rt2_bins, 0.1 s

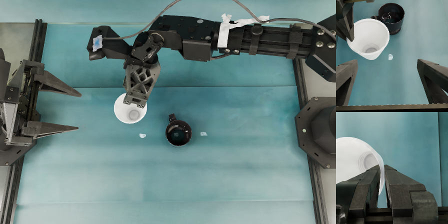R 76 94 136, -21 37 -90, 96 -6 -26, 4. L 1 193 231, 0 -81 -59, -100 -1 1, 65. Camera -126 4 693, 27 0 -96, 1 -100 1

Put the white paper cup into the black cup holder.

0 126 122 136 128 128 130 244 128 128 128 128 128 128 0
